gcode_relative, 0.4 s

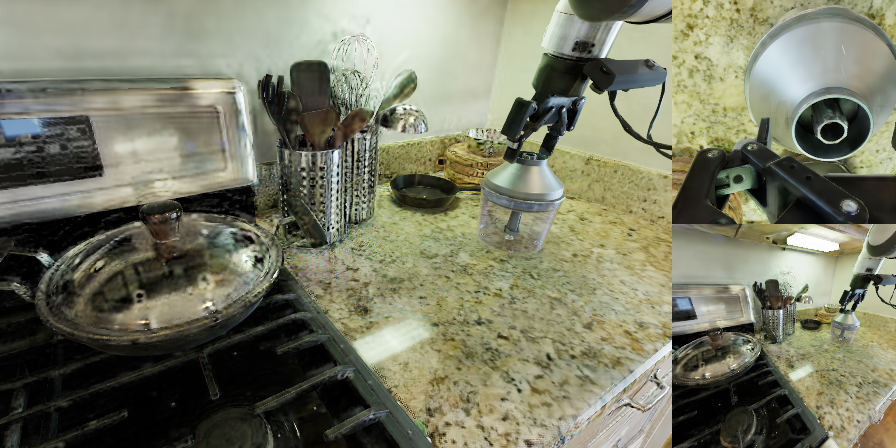R 607 -69 160, 17 0 -99, 0 100 0, 88. Camera 215 506 345, 79 -41 -46, -46 -89 1

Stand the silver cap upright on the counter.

G91 G1 X-0.1 Y0.1 Z-0.4
